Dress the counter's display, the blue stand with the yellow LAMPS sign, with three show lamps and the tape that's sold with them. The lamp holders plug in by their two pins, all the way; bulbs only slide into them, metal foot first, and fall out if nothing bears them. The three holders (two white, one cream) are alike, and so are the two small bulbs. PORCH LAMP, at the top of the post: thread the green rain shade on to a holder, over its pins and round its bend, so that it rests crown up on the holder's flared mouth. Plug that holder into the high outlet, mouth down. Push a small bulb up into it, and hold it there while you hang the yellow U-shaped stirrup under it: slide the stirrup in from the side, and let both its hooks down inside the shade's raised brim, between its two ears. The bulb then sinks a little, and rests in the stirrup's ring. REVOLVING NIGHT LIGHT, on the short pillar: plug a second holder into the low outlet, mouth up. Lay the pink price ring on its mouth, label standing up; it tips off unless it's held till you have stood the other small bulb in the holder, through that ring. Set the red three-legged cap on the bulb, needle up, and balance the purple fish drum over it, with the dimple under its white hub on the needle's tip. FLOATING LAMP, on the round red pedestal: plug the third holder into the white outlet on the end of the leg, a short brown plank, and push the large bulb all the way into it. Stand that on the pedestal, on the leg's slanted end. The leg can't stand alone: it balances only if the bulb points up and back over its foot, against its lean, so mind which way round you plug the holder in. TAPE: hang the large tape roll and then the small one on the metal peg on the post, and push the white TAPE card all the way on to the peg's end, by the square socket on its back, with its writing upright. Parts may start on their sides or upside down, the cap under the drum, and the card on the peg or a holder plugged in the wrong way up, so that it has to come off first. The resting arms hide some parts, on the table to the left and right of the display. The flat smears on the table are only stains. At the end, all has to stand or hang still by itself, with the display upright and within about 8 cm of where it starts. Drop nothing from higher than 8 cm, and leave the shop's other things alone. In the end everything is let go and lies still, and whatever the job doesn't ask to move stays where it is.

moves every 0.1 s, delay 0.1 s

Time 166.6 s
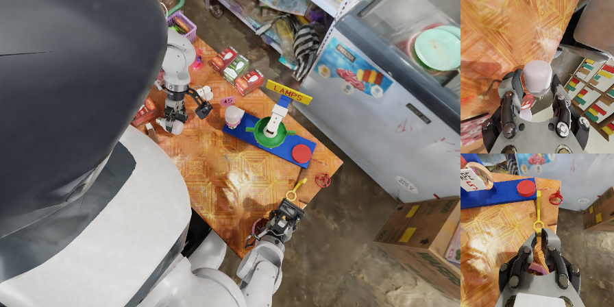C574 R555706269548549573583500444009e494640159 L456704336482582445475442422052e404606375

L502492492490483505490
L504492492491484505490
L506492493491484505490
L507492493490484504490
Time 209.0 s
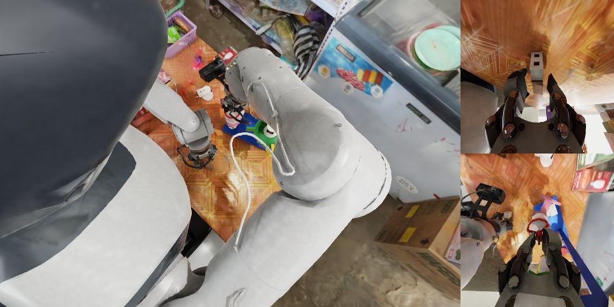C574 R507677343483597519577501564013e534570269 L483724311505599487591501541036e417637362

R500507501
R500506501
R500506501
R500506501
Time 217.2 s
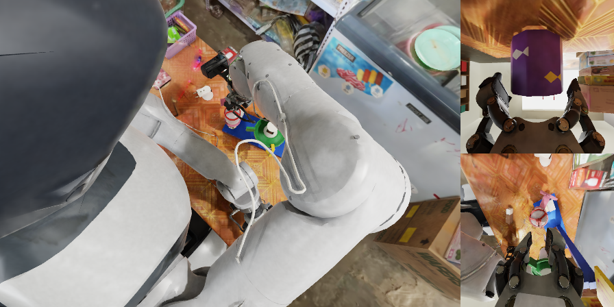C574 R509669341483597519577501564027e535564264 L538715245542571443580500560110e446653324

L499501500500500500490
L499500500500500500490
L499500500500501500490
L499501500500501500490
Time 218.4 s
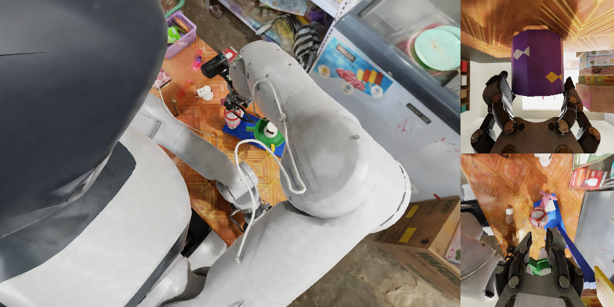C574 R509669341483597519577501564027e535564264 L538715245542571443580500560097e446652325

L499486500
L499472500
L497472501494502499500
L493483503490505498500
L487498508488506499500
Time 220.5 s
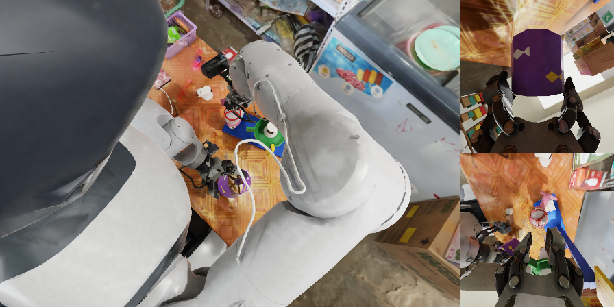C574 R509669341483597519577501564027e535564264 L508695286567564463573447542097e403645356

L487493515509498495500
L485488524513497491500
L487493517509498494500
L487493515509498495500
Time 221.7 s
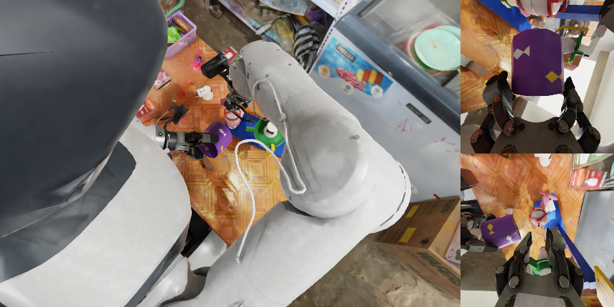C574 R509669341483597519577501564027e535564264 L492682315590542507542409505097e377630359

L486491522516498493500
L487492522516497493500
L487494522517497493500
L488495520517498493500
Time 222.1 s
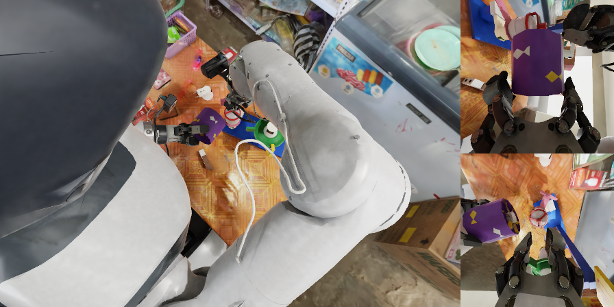C574 R509669341483597519577501564027e535564264 L487676325595526520529406480097e372626359

L490495519517499493500
L491495518518499494500
L492496516518498494500e494501495
R498493487497503506540 L494497513518499495500e496504495
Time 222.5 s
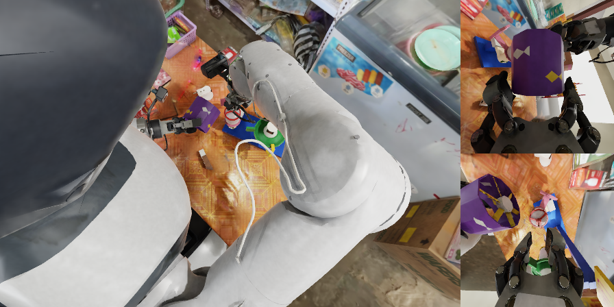C574 R509669341483597519577501564027e536564263 L484673331596512525521411460097e371625358

R495486474494507513540 L497497512518499496500
R498488481496505509540 L499497508511499497500
R497488484496505510540 L501497505511500497500
R491484479494507514540 L502496505517500496500
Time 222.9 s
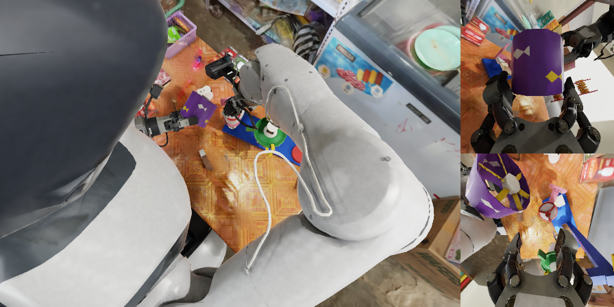C574 R506664332469594514580518557086e540563258 L483672334596502526517420442097e370626357

R489483488493508516532 L503497506519500496500
R484485500493507516516 L503497505519501496500
R482489513494507515505 L503496505518500496500
R482492518495506513500 L502497504515500497500
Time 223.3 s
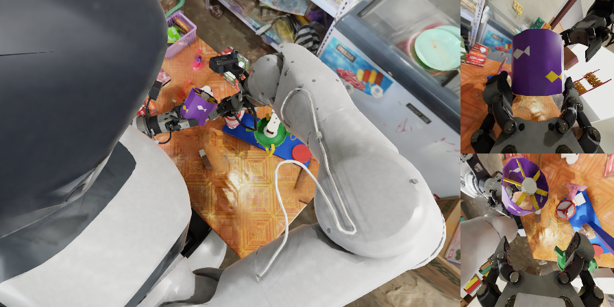C574 R501657331450586510579542545117e544566257 L483670336596489525513438423097e372628357

R484495517496504511500 L502498502512500497500
R487497514497502508500 L501498503510500498500
R489498512497502506500 L502499502508500499500
R490498510498502505500 L501498502506500499500
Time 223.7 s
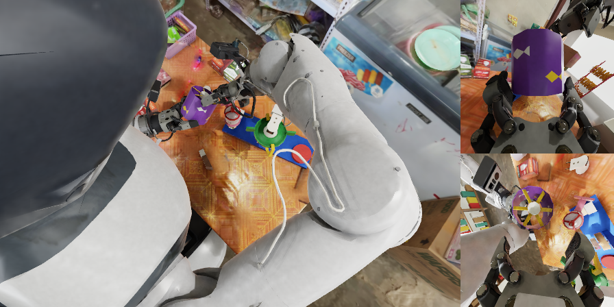C574 R495655337440579508575554538117e544572261 L484669337596483522511450414097e373630357

R492499508498502504500 L501498502505500498500
R494499506498501504500 L501499502504500498500
R494499506499501503500 L501500501504500499500e498503497
R494500506499501503500 L501499501504500499500e497502496
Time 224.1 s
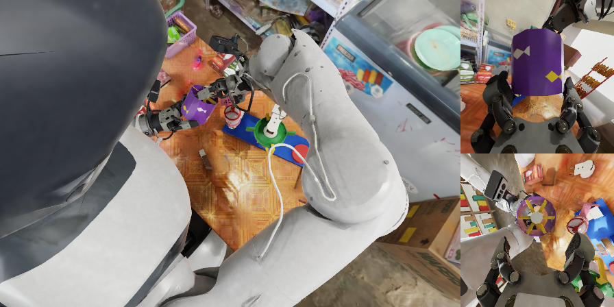C574 R493654340436576508573558535117e543574263 L484669337596480520509455411097e374630357

R494499505499501503500 L501499502503499499500
R495500505499501503500 L501499502503500500500
R497500503
R498501501
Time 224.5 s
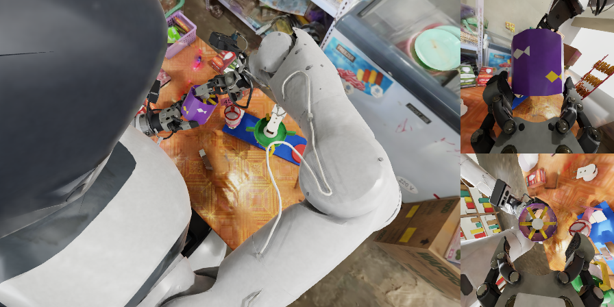C574 R492654341433574508571561534117e543576265 L484669337596479520509458410097e373630357

hold
hold
R491507501
R486512501
R487512499499499500500
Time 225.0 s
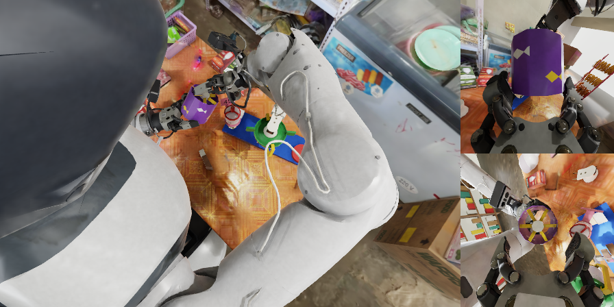C574 R489655342433573509571561534117e542577266 L484669337596479520509458410097e373630357

R490511499
R492511501
R493510501
R496506500
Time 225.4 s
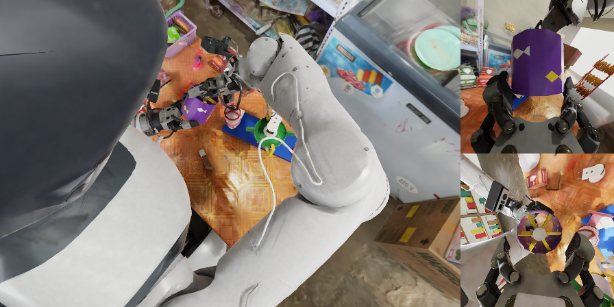C574 R485659342433573507571562534117e541579268 L484669337596479520509458410097e373630357

R496505500
R496506500
R494508499
R494508499
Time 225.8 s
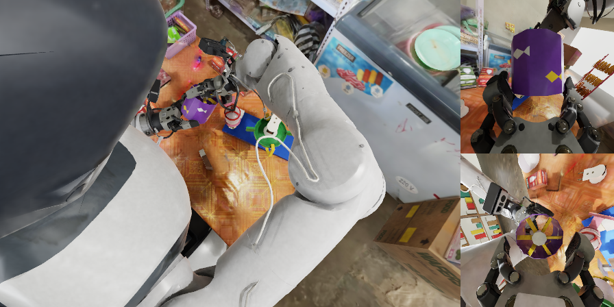C574 R484661343433573508571562534117e540580269 L484669337596479520509458410097e373630357

R495507499
R497505499499500500495
R499503499499500500495
R500501500500500500490
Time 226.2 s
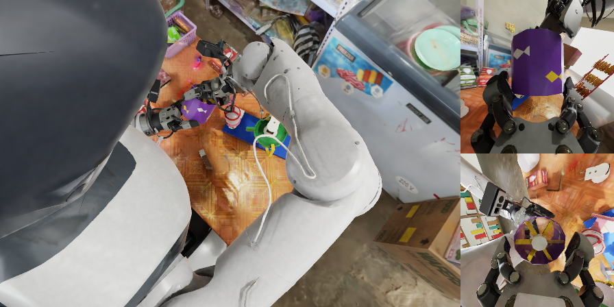C574 R483662342433573507571562533112e540580269 L484669337596479520509458410097e373630357

R500501500500500500490
R500501500500500500490
R500501500500500500490
R500501500500500500490
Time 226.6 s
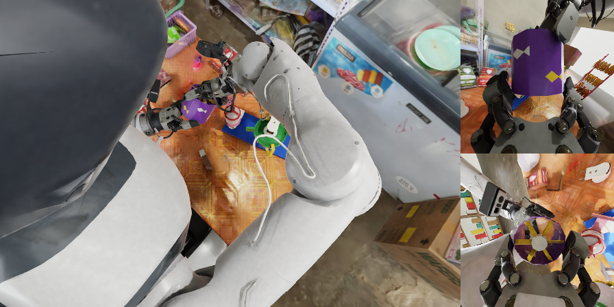C574 R483662342433573507571562533099e540580269 L484669337596479520509458410097e373630357

R500501500500500500490
R500501499500500500490
R500501499500500500495
R500500500500500500495
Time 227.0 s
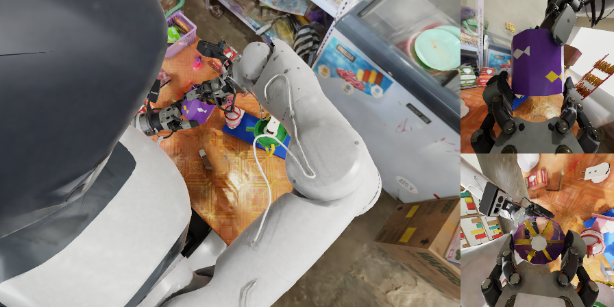C574 R483662342433573507571562533097e540580269 L484669337596479520509458410097e373630357

R499500499500500500495
R500500499500500500505
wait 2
L500500499500500499516
L500500499500500499516
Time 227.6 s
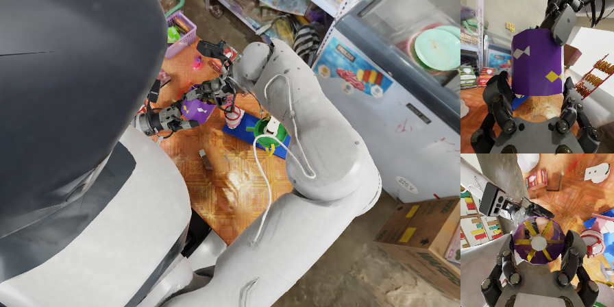C574 R483662342432573507571562533097e540580269 L484669337596479520509458410101e373630357

L500500499500500500512
L500500500
hold
hold
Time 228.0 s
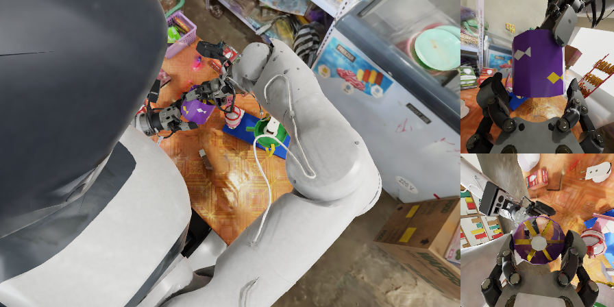C574 R483662342432573507571562533097e540580269 L484669337596478520509459409112e372630356

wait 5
L487503496
L473506494
L466510492
L466511492
L476511496495498501495
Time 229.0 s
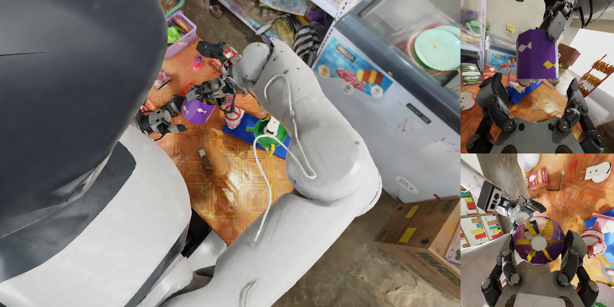C574 R483662342432573507571562533097e540580269 L473670335595477520509458410112e369628355

L485511500491496501495e491504490
L495508504487494500490e493508489
L501507506484493499490
R507490500505501494500 L506505505482493498490
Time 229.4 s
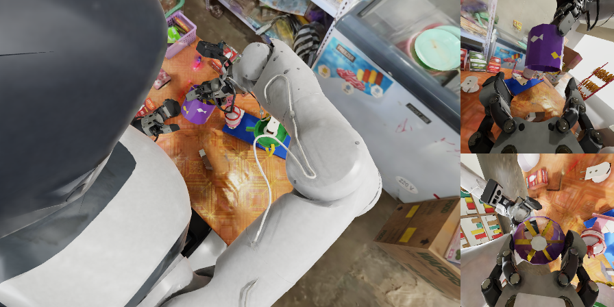C574 R483662342432573507571562533097e540578268 L470674337594483530516443419101e367630353

R513480499510501488500 L507504506481492498490
R516473498512501486500 L508503507482492498490
R517474497511502486500 L508503507482492498490e497510489
R519481498511502485500 L508504506481492498490e495510487
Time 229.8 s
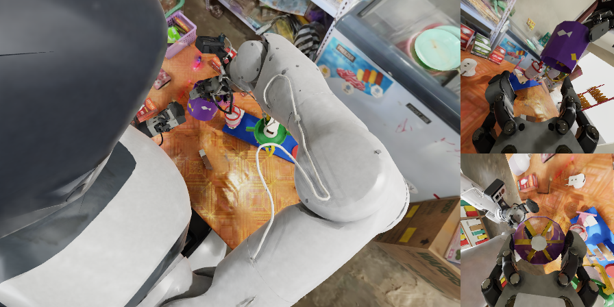C574 R489654342448583521582542539097e540567262 L473676340589491544523424439088e367633350

R521487499512501485500 L508505506481492498490
R523497501511501486500 L508504506482493498490
R526504503511502486500 L508504507482493498490
R528511504511502486500 L508504506481492498490
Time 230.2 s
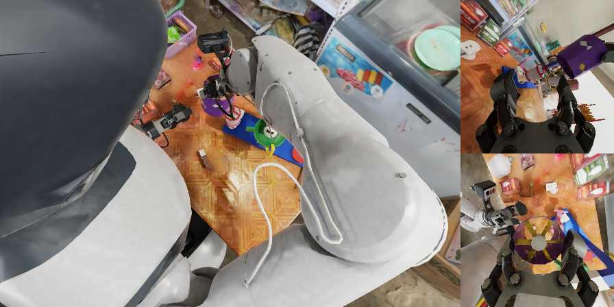C574 R499653344467587537590516541097e538558255 L475679344583503555527410465074e367636347

R528514504511501486500 L509504506481492498490e498509489
R516510501506501492500 L509503506482493498490e498508489
R503504497 L507504508482492498490
L507504507482492498490
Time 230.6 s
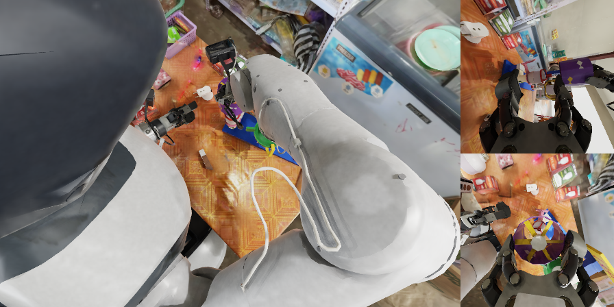C574 R506656344479586546591501541097e538556254 L478682347577518561528404493060e367639344

L508504507482492498494
L508503507482491499500
L508503508483491499500
L508503509483491498500e503510491
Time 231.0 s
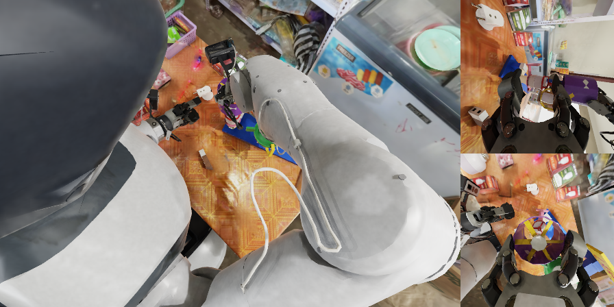C574 R506656344479586546591501541097e538556254 L481685350569534564526406522054e369642343

L507504510483490499500e503510490
L505505509483490499500
L505504510484490499500
L505504511484490500500
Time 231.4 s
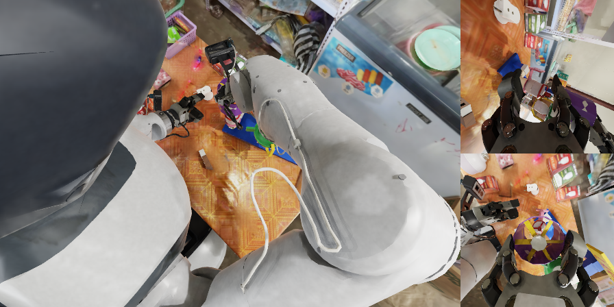C574 R506656344479586546591501541097e538556254 L482688354560550562521415548054e371645340

L506504511484490500500
L505504512485489500500e510514490
L504505513485489501500e511515488
L502508513484488502500
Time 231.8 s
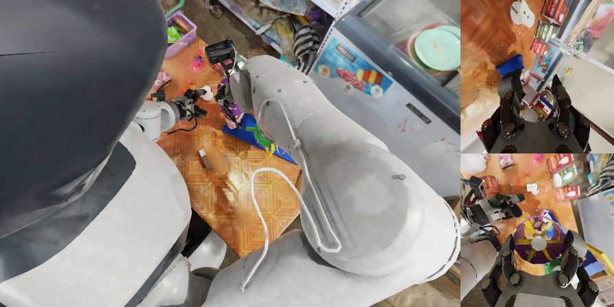C574 R506656344479586546591501541097e538556254 L484690358551565557513429569054e375649339

L502508515485488502500
L502507515486488502500
L501508516486488503500
L501509516485487504500e523514493
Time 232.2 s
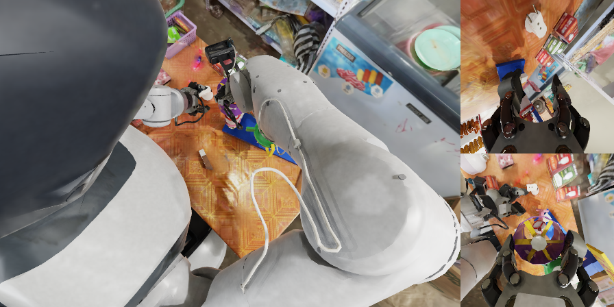C574 R506656344479586546591501541097e538556254 L484694363539578548503446584054e382654336

L500509517486487504500e525513494
L500510517486487504500
L498511517486487505500
L499510517486486506500
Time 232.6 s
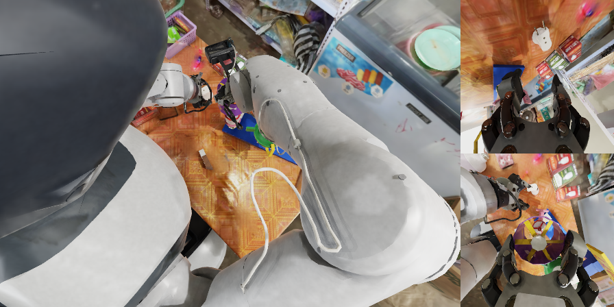C574 R506656344479586546591501541097e538556254 L484698368526590535488467594054e390654340

L496509522488487507500e515458561
L495507527490489508500e516470537
L497510520487488507500
L497509519488488506500
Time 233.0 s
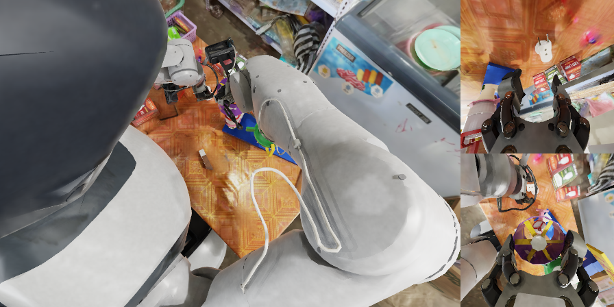C574 R506656344479586546591501541097e538556254 L483702375512597520474484595054e396643357

L497508515490489505500
L498507510492492504500e512487512
L499505506496496503500
L498504507497497503500
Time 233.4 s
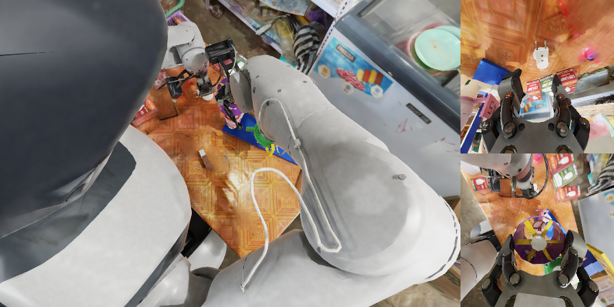C574 R506656344479586546591501541097e538556254 L482705379506599510463493593054e401639361

L498505506495496503500
L499505505494495502500e507488509
L499503506495495502500e507485511
L496504509496495504500
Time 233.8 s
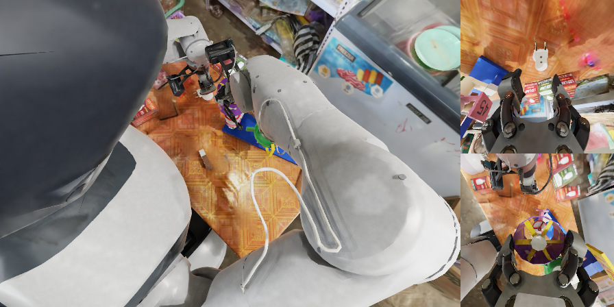C574 R506656344479586546591501541097e538556254 L482706380502600502458499591054e404636363

L498504507497496503500
L500503501
L500501499e501494504
Le500493504
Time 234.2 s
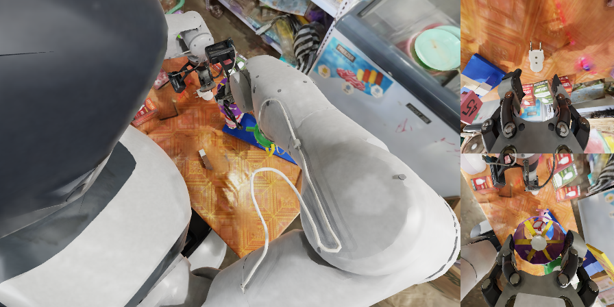C574 R506656344479586546591501541097e538556254 L482707382501600499455501589054e406634365

L498501502
L498502501
L498502500
L498501500
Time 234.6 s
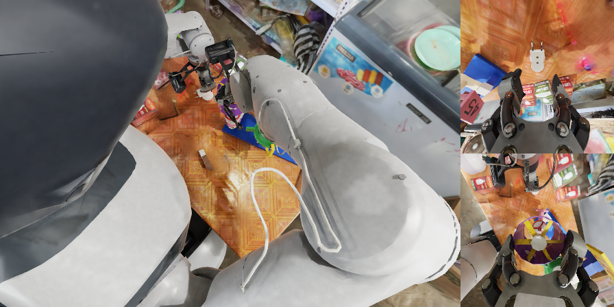C574 R506656344479586546591501541097e538556254 L482707382500600500455500589054e406633366

L498501500
L499502500
L499502500
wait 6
R501507501
R502515501
R502523500
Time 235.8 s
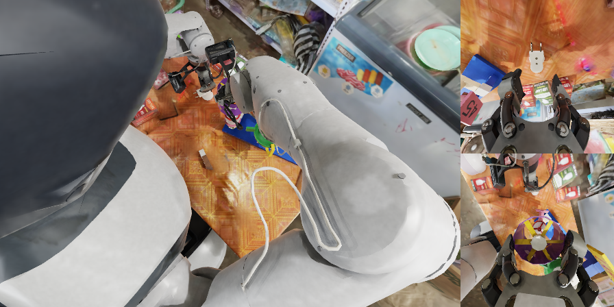C574 R506659345478586546591501541097e538558255 L481707382500600500455500589054e406633366

R501526499
R500526499
R500522499
R499518500
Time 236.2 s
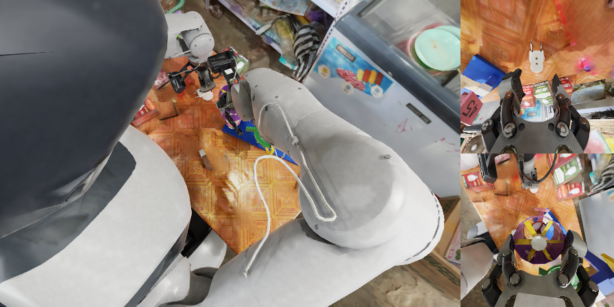C574 R507667344478586546591501541097e539561258 L482707382500600500455500589054e406633366

R500511500
R500509500
R500508501
R500509500
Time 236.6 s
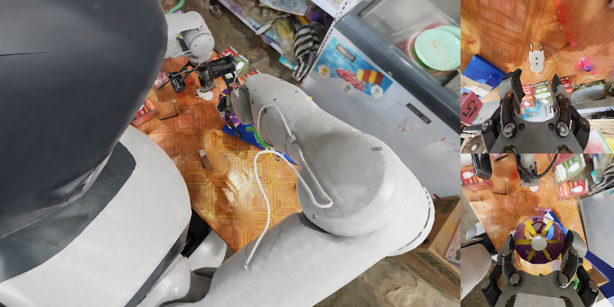C574 R506672344478586546591501541097e540564260 L482707382500600500455500589054e406633366

R500509500
R500509500
R500509500
R500507500
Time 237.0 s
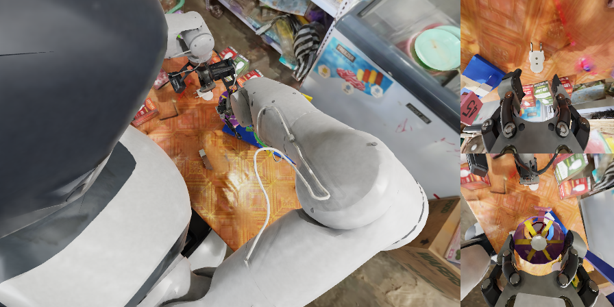C574 R506674344478586546591501541097e540566261 L482707382500600500455500589054e406633366

R501504500
R500502501
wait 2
R500503500
R500505500
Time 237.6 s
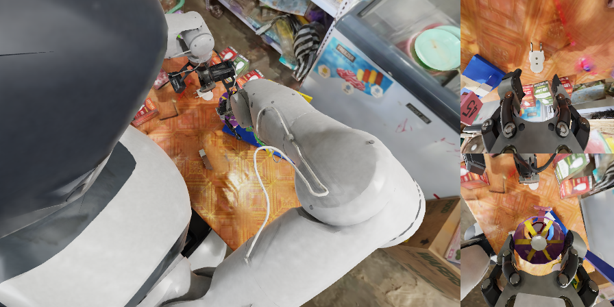C574 R506675345478586546591501541097e540566262 L482707382500600500455500589054e406633366

R500506500
R501506500
R501506500
R500507500
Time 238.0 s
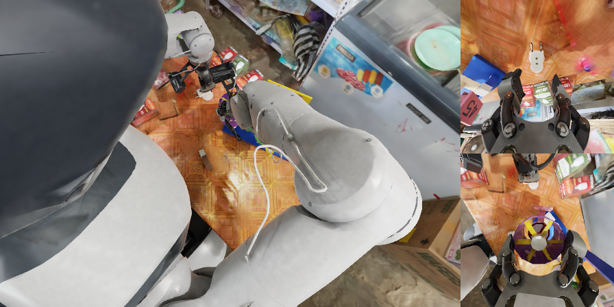C574 R507677344478586546591501541097e540568262 L482707382500600500455500589054e406633366

R500507500
R500506500
R500500500
R500500500500500500500
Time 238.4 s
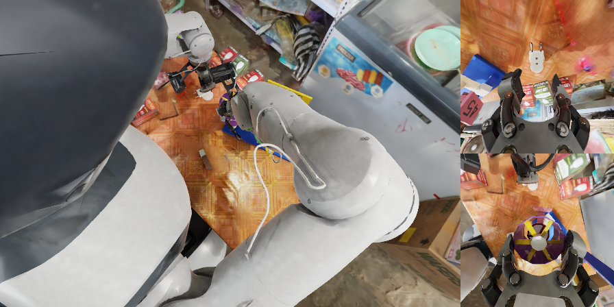C574 R507678345478586547591501541097e540568263 L482707382500600500455500589054e406633366

R500500500
hold
R500500499500500500516
R500500499500500500516
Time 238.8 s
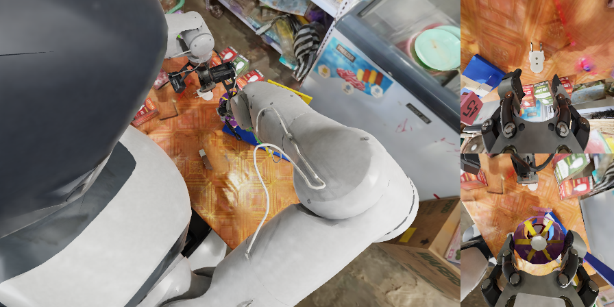C574 R507678345478586547591501541101e540568263 L482707382500600500455500589054e406633366

R500500499500500500511
hold
hold
hold
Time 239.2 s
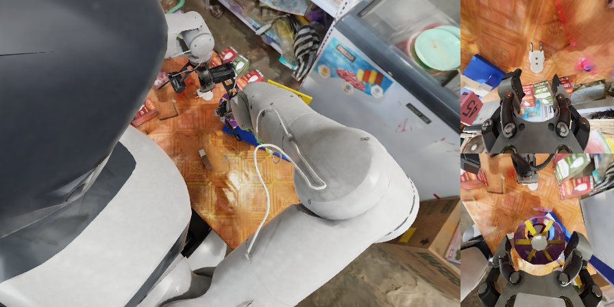C574 R506678345478586547591501541112e540568263 L482707382500600500455500589054e406633366

hold
hold
hold
hold
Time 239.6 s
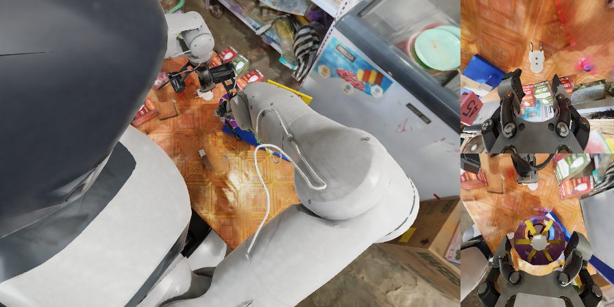C574 R506678345478586547591501541112e540568263 L482707382500600500455500589054e406633366

hold
hold
hold
hold
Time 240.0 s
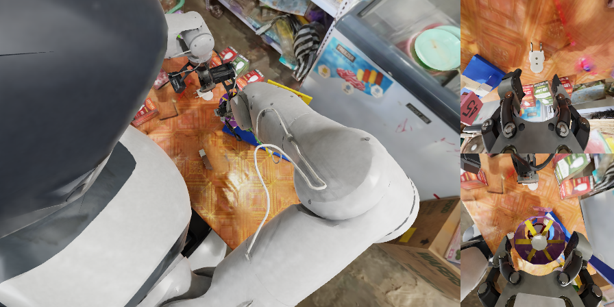C574 R506678345478586547591501541112e540568263 L482707382500600500455500589054e406633366

hold
hold
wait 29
R503489494
R505477488
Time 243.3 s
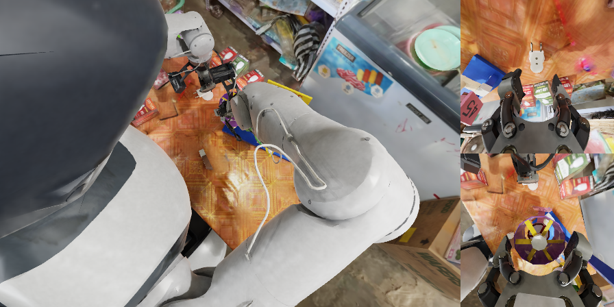C574 R507677344478586547591501541112e540567261 L482707382500600500455500589054e406633366

R507471486
R506470486
R492476483497500499495
R478481482494500497495
